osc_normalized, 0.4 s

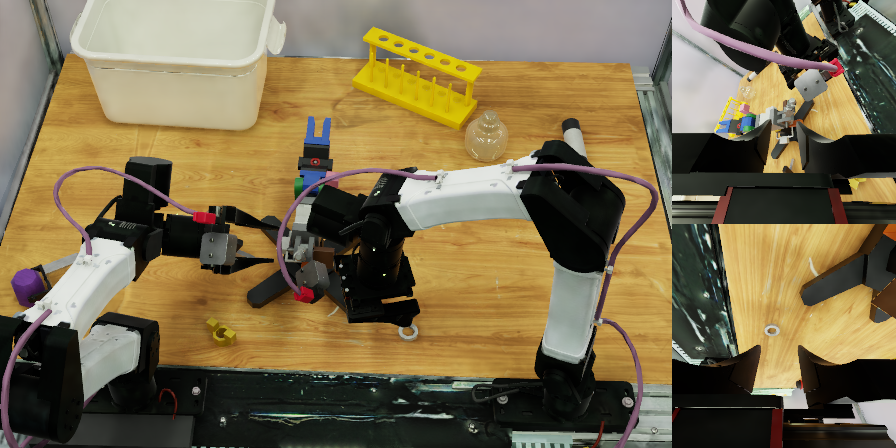R 133 -66 68, 6 5 -100, 97 23 7, 56. L 159 121 170, 7 -98 -20, -79 7 -61, 39. Camera -668 0 1199, 64 2 -77, 3 -100 0

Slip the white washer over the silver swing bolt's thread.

[-0.008, -0.017, -0.047, -0.014, 0.024, -0.010, -0.26, 0.000, 0.000, 0.000, 0.000, 0.000, 0.000, 0.12]
